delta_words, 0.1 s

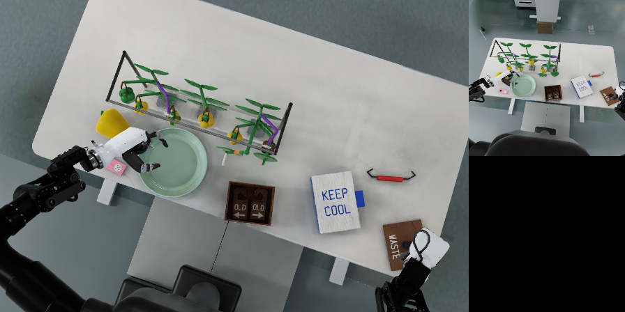R 485 1503 -47, -13 98 13, 71 0 70, 71, tips -27 103 191, -28 191 205, -38 125 157, -59 130 148, -79 136 140. L -191 1393 187, 84 42 -35, 34 10 93, 48, tips 9 108 197, 10 189 202, 23 127 151, 45 133 146, 66 138 140. Camera 1560, 0 99 13, 100 0 0

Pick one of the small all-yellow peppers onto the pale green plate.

R right 0 tipaway 0 open 4t500500500i500499500 L left 74 up 9 away 20 tipnear 2 ccw 12 tipleft 2 open 7t500500500i500500500
